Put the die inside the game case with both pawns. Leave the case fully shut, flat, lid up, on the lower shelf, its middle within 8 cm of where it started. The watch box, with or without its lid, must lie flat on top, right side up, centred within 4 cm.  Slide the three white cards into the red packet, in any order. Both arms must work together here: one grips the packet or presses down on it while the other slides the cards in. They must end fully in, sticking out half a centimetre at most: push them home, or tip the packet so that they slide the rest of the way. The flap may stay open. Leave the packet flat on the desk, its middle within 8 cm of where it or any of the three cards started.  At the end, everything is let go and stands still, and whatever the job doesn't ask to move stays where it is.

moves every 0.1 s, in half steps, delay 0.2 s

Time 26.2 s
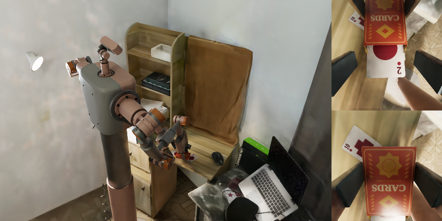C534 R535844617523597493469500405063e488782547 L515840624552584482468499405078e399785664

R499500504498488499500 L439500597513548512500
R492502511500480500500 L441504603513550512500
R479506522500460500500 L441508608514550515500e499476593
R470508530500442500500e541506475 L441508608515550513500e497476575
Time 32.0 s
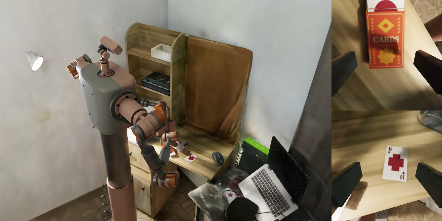C534 R538843625550577541566497425074e493789513 L503849654510596475407500463078e415774688

R513546499
R505528504
R500510500
hold
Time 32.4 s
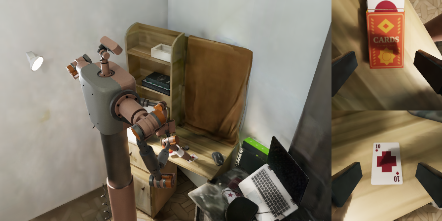C534 R542851622555575537557499418074e488790513 L503849654510596475407500463078e415774688

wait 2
R500510503 L498512499501500498500
R501520506503498500500 L498524499
R501520506 L498530496
R499516504 L498534499
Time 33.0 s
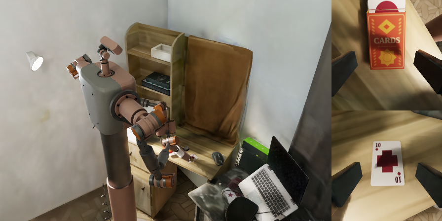C534 R542852623555575538557500418074e488790513 L504850654511596475407501464078e415774688

R500512503 L498528499
R500510500 L500520500
R500504500 L500510500
hold
